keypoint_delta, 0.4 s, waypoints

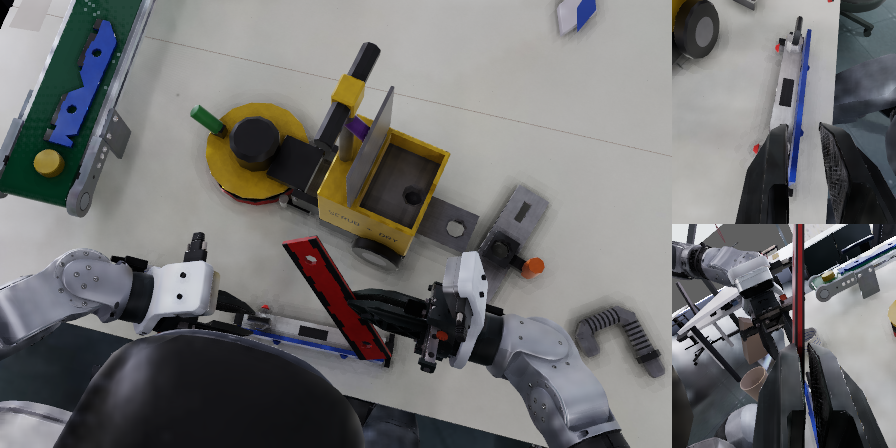R 23 594 96, -95 -1 30, 26 48 84, 5. L -96 667 86, 82 56 -13, -7 -13 -99, 17. Camera 761, 0 96 28, 100 0 0

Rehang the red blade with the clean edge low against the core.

R490534449554402562549403551 L507509460549375556533397559
